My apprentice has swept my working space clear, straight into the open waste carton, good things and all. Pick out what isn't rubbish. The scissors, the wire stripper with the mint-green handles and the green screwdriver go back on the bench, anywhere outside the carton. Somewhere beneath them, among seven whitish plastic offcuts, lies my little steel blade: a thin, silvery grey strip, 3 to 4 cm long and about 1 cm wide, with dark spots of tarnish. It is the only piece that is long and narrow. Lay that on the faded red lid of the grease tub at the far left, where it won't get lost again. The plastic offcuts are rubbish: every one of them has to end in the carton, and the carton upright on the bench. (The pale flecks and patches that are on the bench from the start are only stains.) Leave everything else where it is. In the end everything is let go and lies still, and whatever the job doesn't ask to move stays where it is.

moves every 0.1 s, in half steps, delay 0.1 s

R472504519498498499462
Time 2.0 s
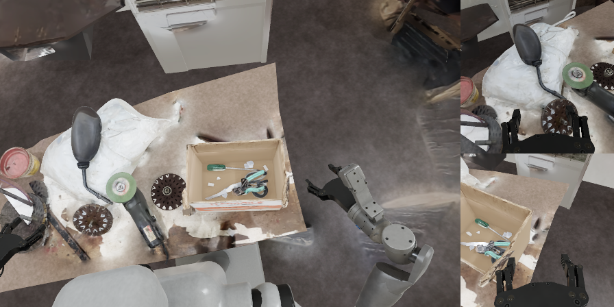C575 R548695286458558570585499552073e554686170 L337695253520557580596502474072e363687139

R444506539497494497462
R409506561495488497473e550486555
R394506571493486496491e562484579
R383512572491484494500
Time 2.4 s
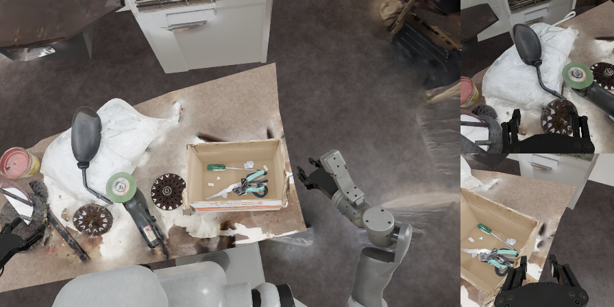C575 R537696295457561566584500555036e559686178 L337695253520557580596502474072e363687139

R382508576493484494500
R382506578493484494500
R385506581493486494500
R385504581495486495500e526462650
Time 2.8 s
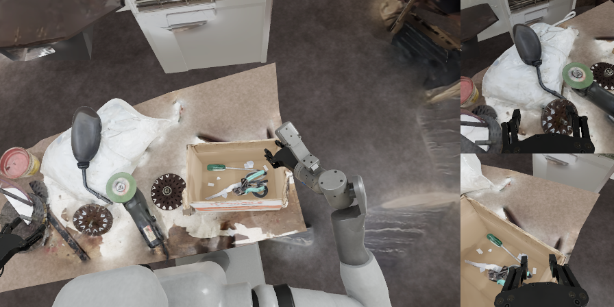C575 R514700310454568558579501562035e569684202 L337695253520557580596502474072e363687139

R385502581495484495500e515448651
R406506572494488492500
R412500567495490495500
R431492542496482491500
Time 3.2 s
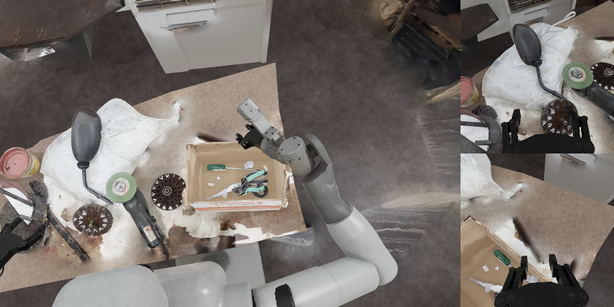C575 R493702324451572550573502568035e570678229 L337695253520557580596502474072e363687139

R458492516496476484500e496436569
R491492495495466474500
R504492485495456465500
R517486476495454464500
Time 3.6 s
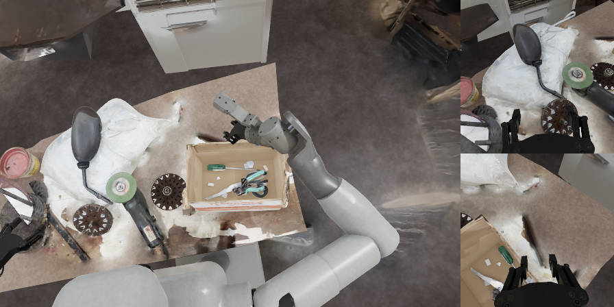C575 R485703325453581535556497583035e568667244 L337695253520557580596502474072e363687139

R521484466495454464500
R529486462495454464500
R528486458495454464500
R523488461495456465500
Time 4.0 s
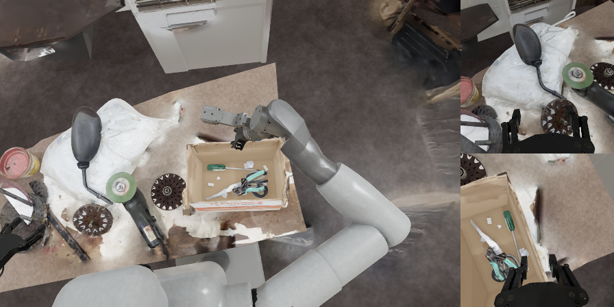C575 R490702316467593516523491597035e567653250 L337695253520557580596502474072e363687139

R519490462496458470500e486396513
R515488483499478481500
R510488503504494493500
R501496504
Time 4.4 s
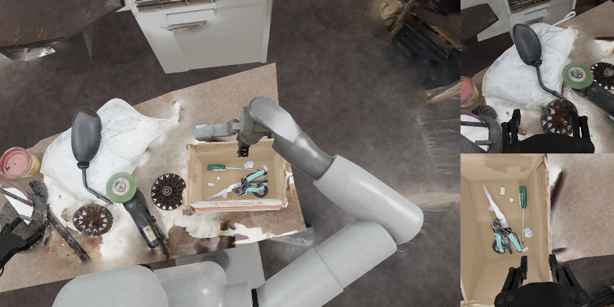C575 R493701310481598507499493600035e565639253 L337695253520557580596502474072e363687139

hold
hold
hold
R508526492500494494494
R517554484499486489494
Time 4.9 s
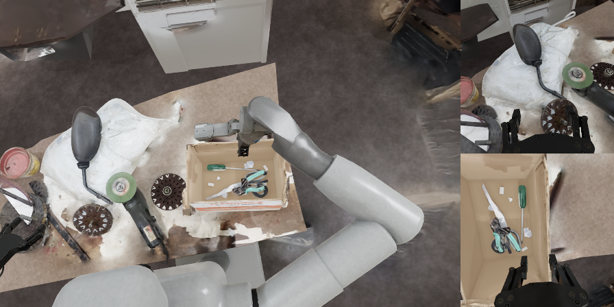C575 R493701310481598508498492600034e565639253 L337695253520557580596502474072e363687139

R523588469496478484500
R529608462495472480500
R531620454494470478500e493508511
R529624454492470477500e487508517
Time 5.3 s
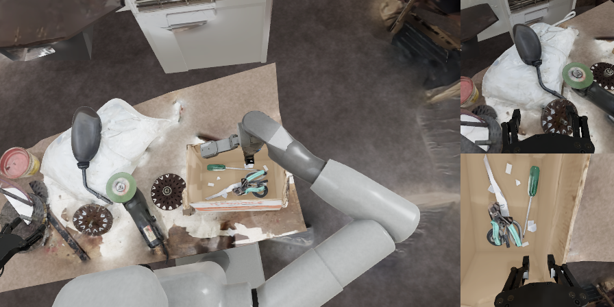C575 R498718305492600505481494598029e565642253 L337695253520557580596502474072e363687139

R528614458494470478500
R525610459493470480500
R520586464493478486500
R516566471495484488500
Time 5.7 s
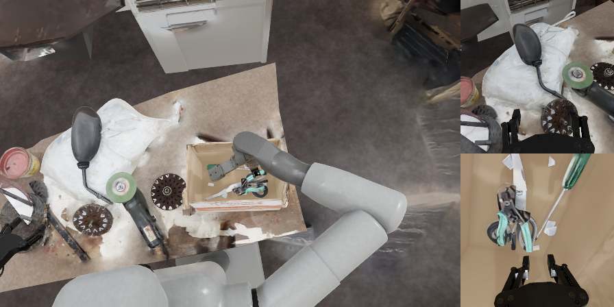C575 R504740298506600502461501592029e562644257 L337695253520557580596502474072e363687139

R508534486498492493500
R500512492
R500502500
hold
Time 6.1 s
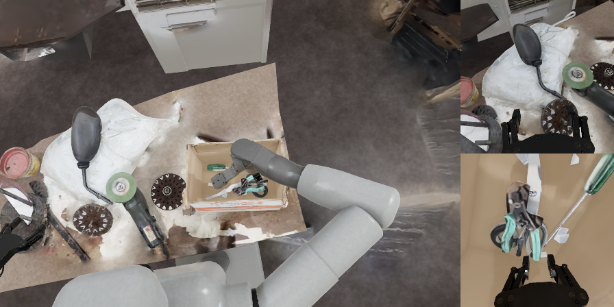C575 R505746296510600501456504590029e561646259 L337695253520557580596502474072e363687139

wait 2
R503524497499498502500
R505546495499496502500
R508546492
R506536493
R502530499
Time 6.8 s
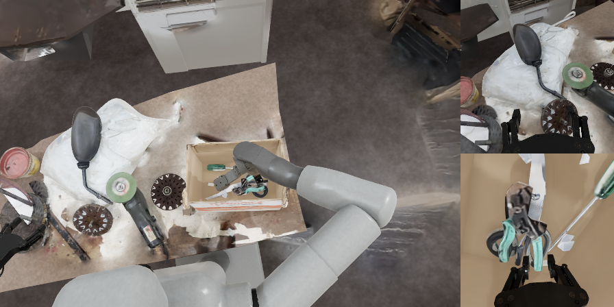C575 R506753295509600501455503589029e560648259 L337695253520557580596502474072e363687139

R504530499
R502518499500498500471
R503508497500498500471
R502504494498500499483
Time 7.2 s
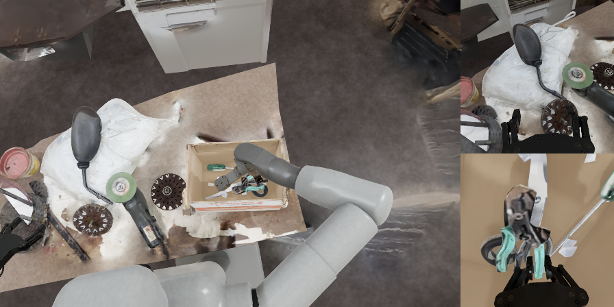C575 R506757296509600501455503589017e560650260 L337695253520557580596502474072e363687139

R503504497498500499485
R503504497500500500485
R503502497500500500485
R503502495e497494503
R503504497e497494505
R503502497
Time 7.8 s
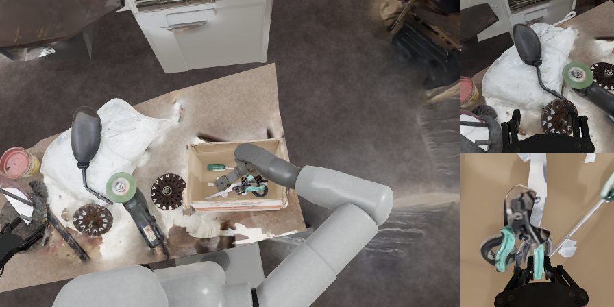C575 R506757296508600501455503589016e560649260 L337695253520557580596502474072e363687139

R503502497
R503502497
R503502497
R501502496
R501502496
R503502497
R501480496
R501456496
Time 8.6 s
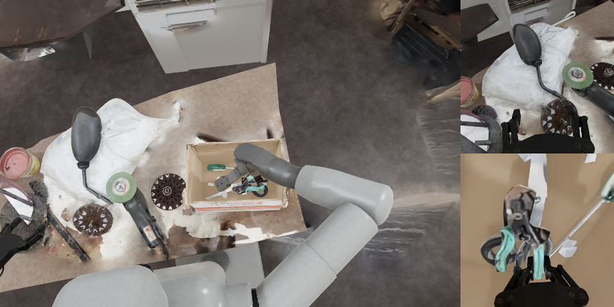C575 R506757295509600501454503589016e560649260 L337695253520557580596502474072e363687139

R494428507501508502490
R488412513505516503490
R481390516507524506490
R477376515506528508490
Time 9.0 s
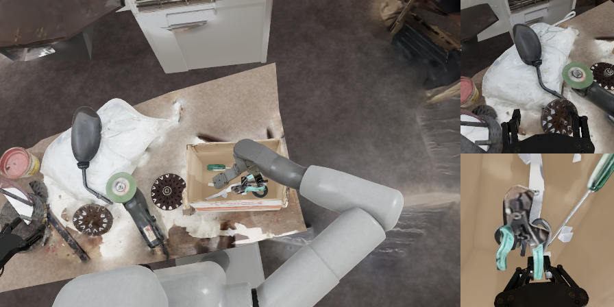C575 R506743294509600499462504592010e562644257 L337695253520557580596502474072e363687139

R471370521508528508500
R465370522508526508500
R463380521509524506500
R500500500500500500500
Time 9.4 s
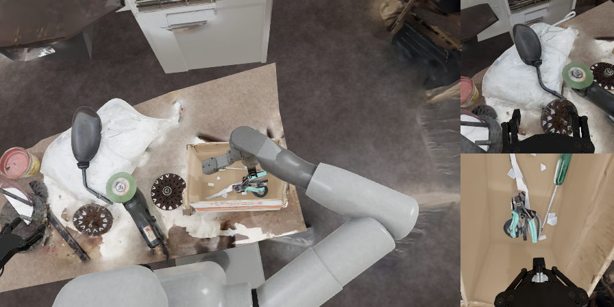C575 R501719296504600500482501598000e564638254 L337695253520557580596502474072e363687139

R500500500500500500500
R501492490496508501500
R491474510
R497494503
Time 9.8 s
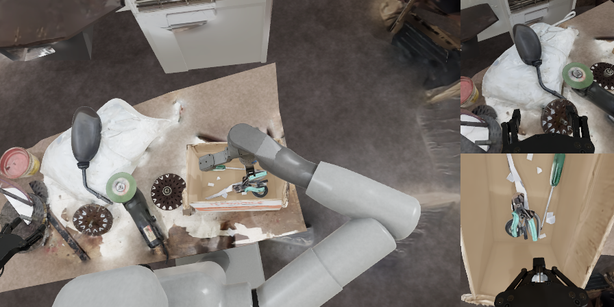C575 R500717296504600499484501599000e563637254 L337695253520557580596502474072e363687139

R497494503
R497494503
R489520493501502502540
R482548483501504504540
R473584462498506506534
R467602454498508508515
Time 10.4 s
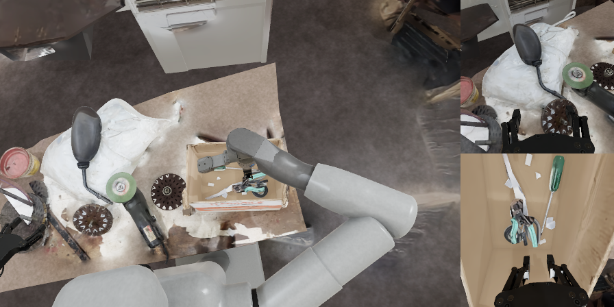C575 R497723295501600501486499599033e563639255 L337695253520557580596502474072e363687139

R467608446496506507500e494552513
R466604448496506507500
R474580458497504505500
R480558466497504503500
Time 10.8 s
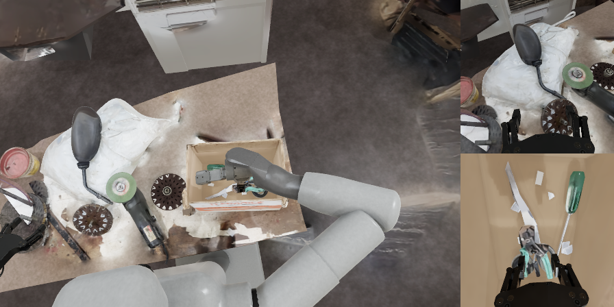C575 R491743287496600501492498600042e562649257 L337695253520557580596502474072e363687139

R488528482
R494510490
hold
hold
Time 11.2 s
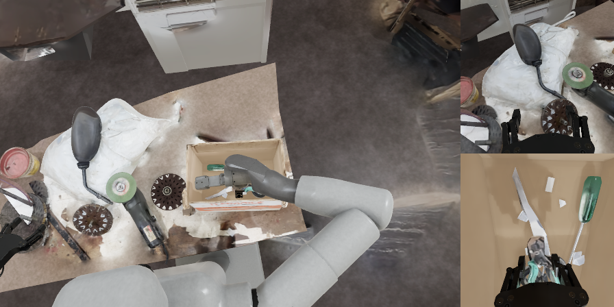C575 R489748284495600501493499600042e562653258 L337695253520557580596502474072e363687139

R499518496498498501500
R500534494
R502536494
R502532494
R501528496
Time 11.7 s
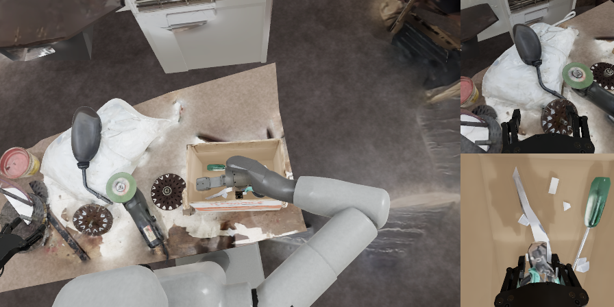C575 R489753283494600500493499600042e561655258 L337695253520557580596502474072e363687139

R501526496
R501516496498500499460
R501508496498500499460
R501504496498500499470
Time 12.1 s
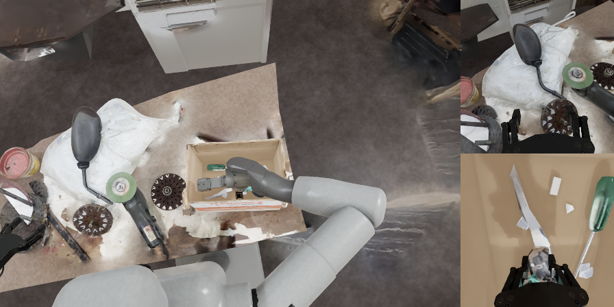C575 R489757284494600500493499600031e560657259 L337695253520557580596502474072e363687139

R501504496498500499470
R501504496498498499470
R501504496
R501504496
R501504496
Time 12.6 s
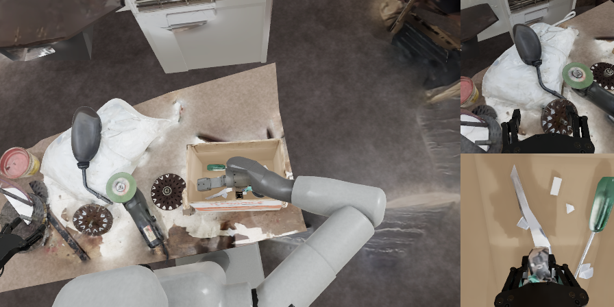C575 R489757284494600500492500600031e560656259 L337695253520557580596502474072e363687139

R501504496
R501504496
R501504496
R501504496
R501504496
R501504496
R501504496
R501486496
R501468496
R501452504
R501446513502502501490
R502428523504504499490
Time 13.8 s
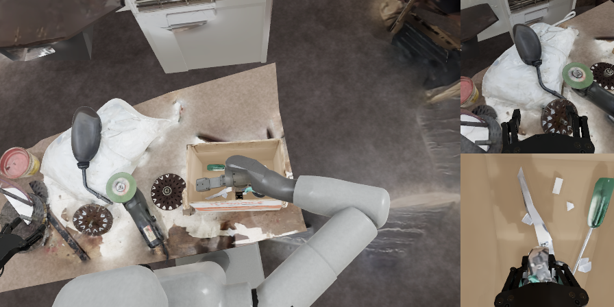C575 R489751282495600498492502600031e561653258 L337695253520557580596502474072e363687139

R502412530506504500490
R501402533508504502490
R501400533508504502490
R503394536508504500490
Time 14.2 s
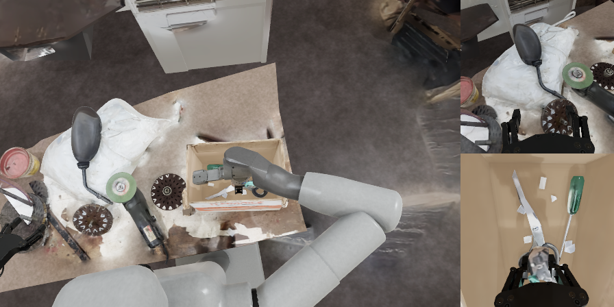C575 R489734286495600500495500600031e563646256 L337695253520557580596502474072e363687139

R502390538506502500490
R502394538506502502490
R502398538508504502490
R500420529506504500490
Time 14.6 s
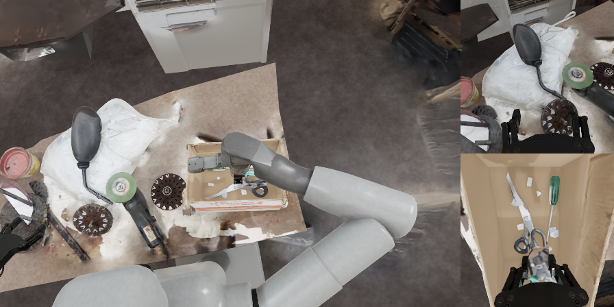C575 R490714292495600502496498600031e563637255 L337695253520557580596502474072e363687139

R500440523e493456494
R501470513e495468495
R504488509
hold
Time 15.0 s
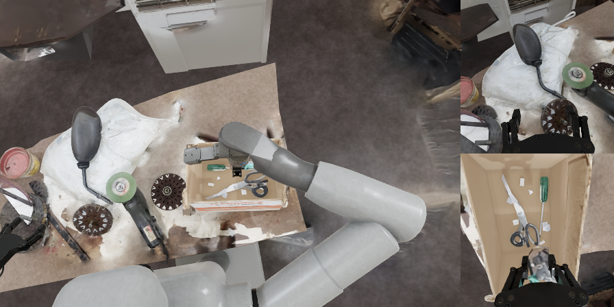C575 R490704295495600504498496600031e562631254 L337695253520557580596502474072e363687139

hold
hold
R499500533500502500490
R498502562496504499490
R497506596493508496490
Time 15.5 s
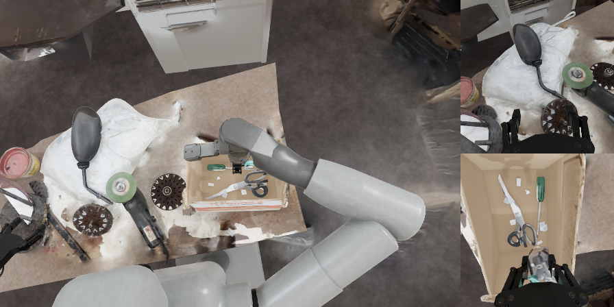C575 R490704299495600504498496600031e560630256 L337695253520557580596502474072e363687139

R498510615491508495490
R500526624489510493490e412484567
R504540623488512493490e398496570
R512574601494508498490
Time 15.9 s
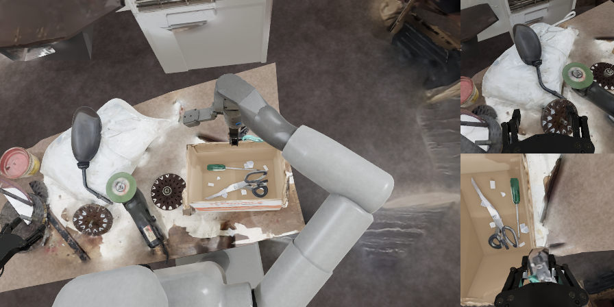C575 R489707322498600497503503600031e547629267 L337695253520557580596502474072e363687139

R518606573500504506490
R522630535502500509490
R519634513502498509490
R523634500502498509490
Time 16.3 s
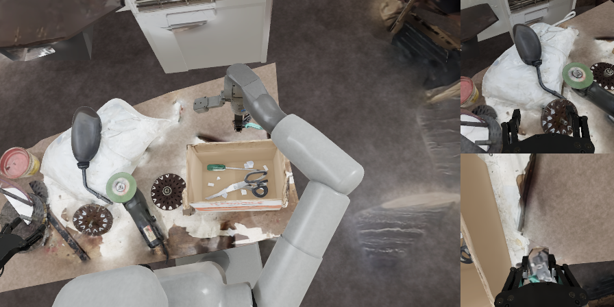C575 R492727336494600499504501600031e540638274 L337695253520557580596502474072e363687139

R525632500502500509490
R519608497500500508490
R518586496
R509560498
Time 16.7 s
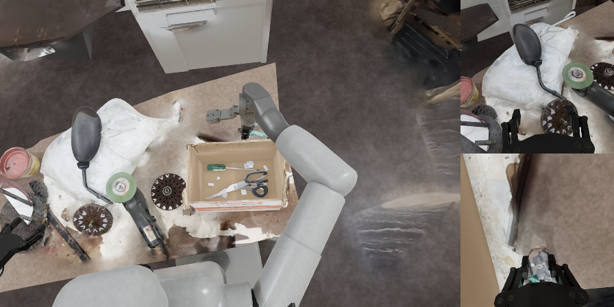C575 R496750337488599501503499600031e541650274 L337695253520557580596502474072e363687139

R502546499
R498538499
R498536499
R499524498499500502514e501520498
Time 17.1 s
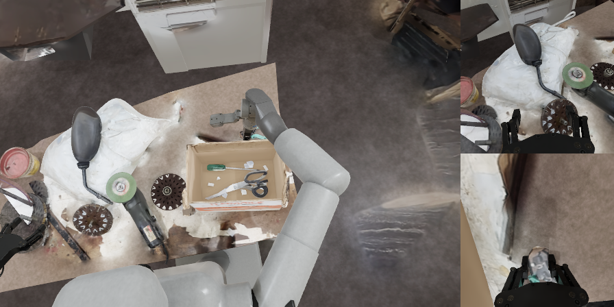C575 R497759337488599501503500600031e540655275 L337695253520557580596502474072e363687139

R499510498499500502512e505514497
R501502498500500500511
R503502497
R503502497
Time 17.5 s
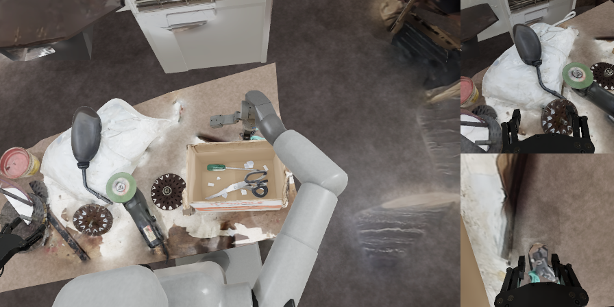C575 R496761337488599501502499600042e539657275 L337695253520557580596502474072e363687139

R504502499
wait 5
R500472500
R500444500
R491408504
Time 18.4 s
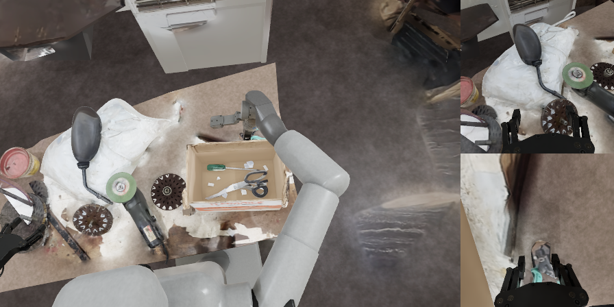C575 R497758336488599500503500600042e541655274 L337695253520557580596502474072e363687139

R485390502504496501500
R479376503508494502500
R477368502508494500500e523448483
R474364497508494500500
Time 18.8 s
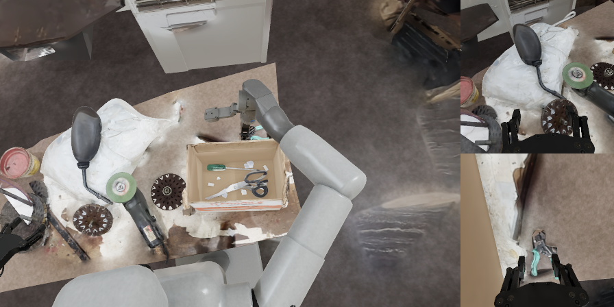C575 R495738335488599502501498600042e545645272 L337695253520557580596502474072e363687139

R471364494508494502500
R474380464506494502495
R477392438506494502495
R485436403503494503500
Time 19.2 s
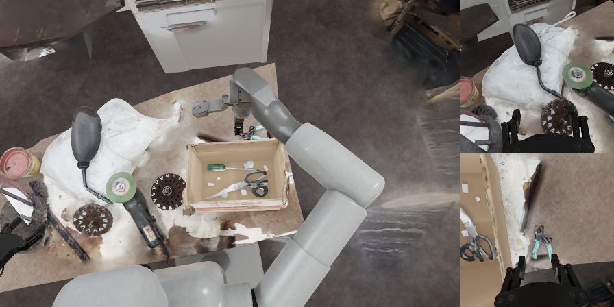C575 R490713330488599504497495600040e550636267 L337695253520557580596502474072e363687139

R490470383501496504500
R493506372498498506500
R492520376498498506500
R493552386497492503500e539518457
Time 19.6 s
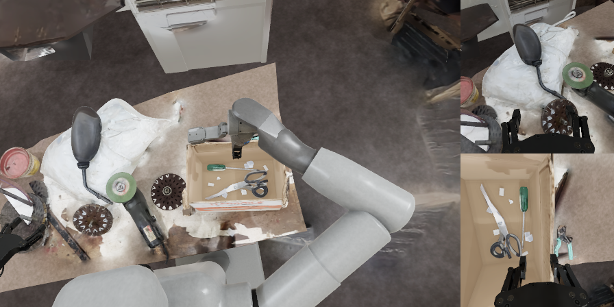C575 R488709307485599505497495600038e561636257 L337695253520557580596502474072e363687139

R493578397496488501500e526524472
R495604424490486497500
R492622444488484497500
R493624463491484495500
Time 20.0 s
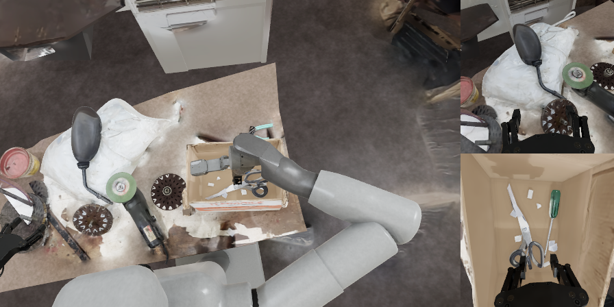C575 R487725291484599501489497599038e565641253 L337695253520557580596502474072e363687139

R494618469491484495500
R496592478493488496500
R497568481493492496500e485540519
R499534489496496499500e494528509
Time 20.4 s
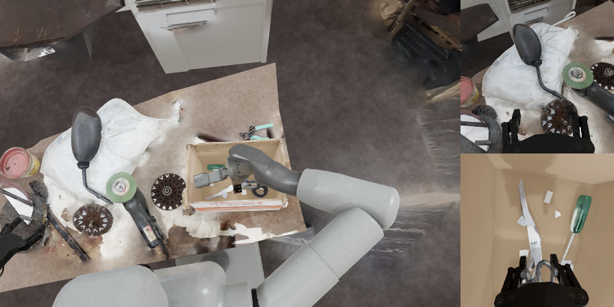C575 R486746287486599496479501598038e561647258 L337695253520557580596502474072e363687139

R496512493
hold
hold
hold
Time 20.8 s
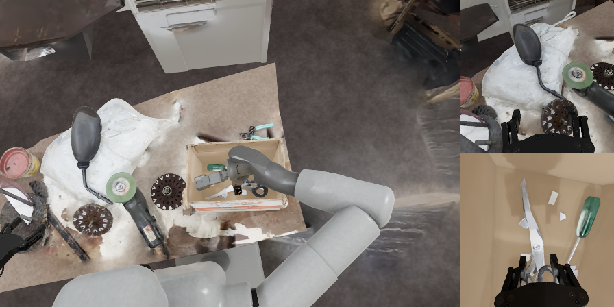C575 R485748286486599494479503598038e561650259 L337695253520557580596502474072e363687139

hold
R497524497499500504500
R497546497500500508500
R502550492498500506500
R504540493
R503532497
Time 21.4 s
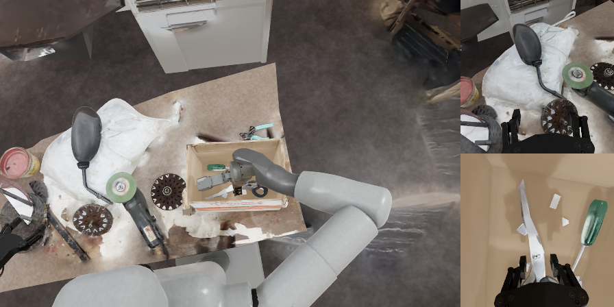C575 R485756286482598495478501598038e561653259 L337695253520557580596502474072e363687139

R501530498
R501518498498500499462
R501508496498500499462
R499502498500500500475
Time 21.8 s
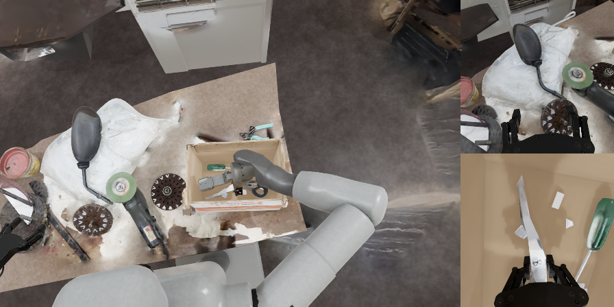C575 R485760286482598494479502598025e560655260 L337695253520557580596502474072e363687139

R499500498500500500478
R499500498500498500478
R499500498500498500478
R499482498
R499464498
R500446508
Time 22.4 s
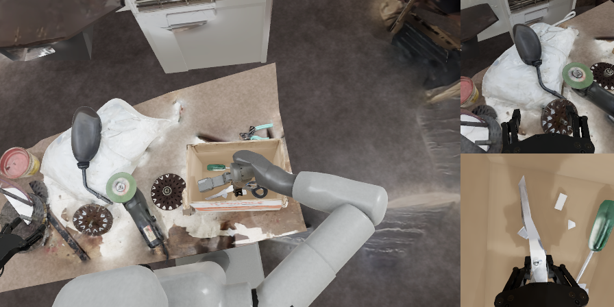C575 R485758284483598493478503597024e560654260 L337695253520557580596502474072e363687139

R498438516
R496420524504504501490
R497404528504504501490
R495394534506502502490e512478485
